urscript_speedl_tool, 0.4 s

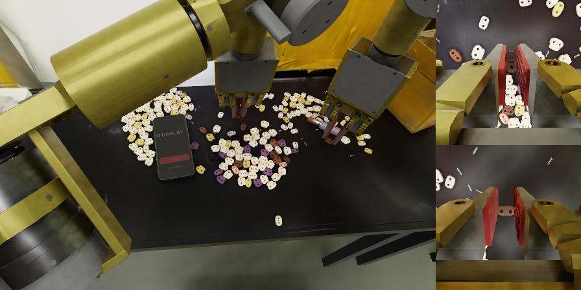R 243 484 318, 1 100 -1, 78 -2 -63, 14. L 54 479 372, 4 98 22, 100 -4 3, 9. Camera 559, 2 86 51, 100 -2 0

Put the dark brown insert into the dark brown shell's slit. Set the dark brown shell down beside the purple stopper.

speedl(in_tool([-0.001, -0.002, 0.005, 0.00, 0.01, 1.65]), a=5) # right
rq_move(216) # right
speedl(in_tool([-0.002, 0.001, 0.007, 0.00, 0.00, -0.01]), a=5) # left
rq_move(233) # left
